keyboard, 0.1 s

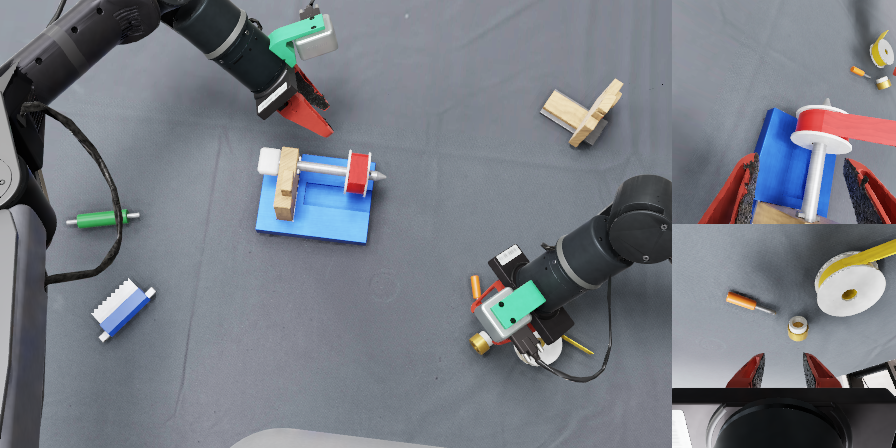R 181 862 82, -50 80 -33, 55 0 -83, 38. L -20 806 312, 67 66 -35, 11 -55 -83, 46. Camera 921, 0 97 22, 100 0 0

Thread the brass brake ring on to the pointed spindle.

R> s1 x1
